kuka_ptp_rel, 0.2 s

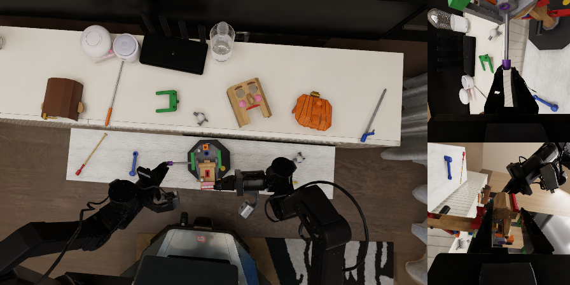R joints 21 122 -41 -81 73 -127, 303 -47 113, -12 99 -1, -16 -1 99, 36. L joints -40 96 -28 -54 14 76, 344 103 122, 67 -42 -62, -70 -7 -71, 12. Camera 384 -34 870, 5 1 -100, 8 -100 -1

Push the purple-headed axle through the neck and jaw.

R: PTP_REL {A1 -0.13, A2 0.31, A3 -1.22, A4 0.79, A5 0.10, A6 0.00}
R: GRIP(0.0)
L: GRIP(0.0)
